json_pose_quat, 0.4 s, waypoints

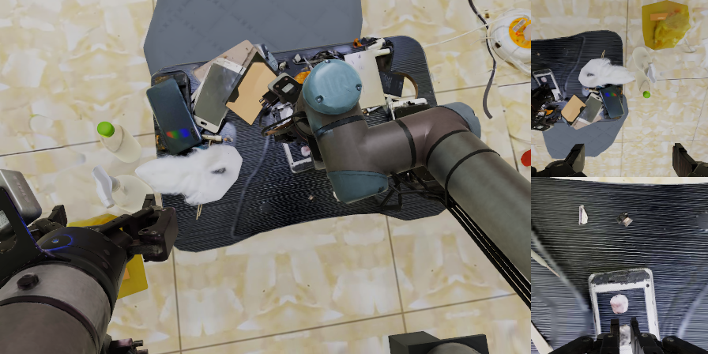R 513 10 29, 0 0 -100, -8 100 0, 13. L 375 296 425, 47 1 -88, 0 100 1, 88. Camera 329 161 915, 12 -8 -99, -11 -99 6
{"right": {"position": [0.513, 0.010, 0.029], "rotation": [0.001, 0.042, -0.999, 0.001], "gripper": 0.013}, "left": {"position": [0.375, 0.296, 0.425], "rotation": [0.243, -0.001, 0.970, 0.006], "gripper": 0.088}}

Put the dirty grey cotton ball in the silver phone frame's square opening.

{"right": {"position": [0.509, 0.009, 0.016], "rotation": [-0.001, 0.045, -0.999, 0.002], "gripper": 0.000}}
